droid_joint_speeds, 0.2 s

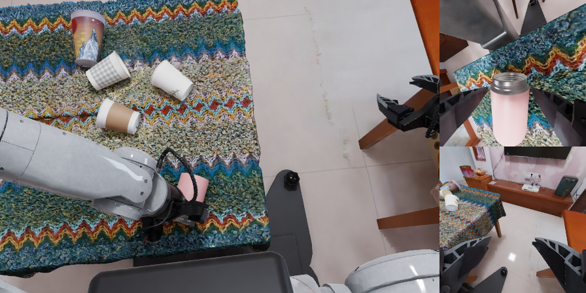R joints -111 -67 138 -113 -3 37 70, 358 -416 172, 75 29 -59, 37 -93 2, 79. L joints 164 65 -120 -129 30 -2 -26, 179 47 40, -10 -27 -96, 36 89 -29, 79. Camera 94 -21 835, 27 -3 -96, -11 -99 0

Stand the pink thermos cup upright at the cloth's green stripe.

[0.00, 0.00, 0.00, 0.00, 0.00, 0.00, 0.00, 0.00, -0.03, 0.22, 0.11, 0.05, -0.08, 0.13, 0.14, 0.00]
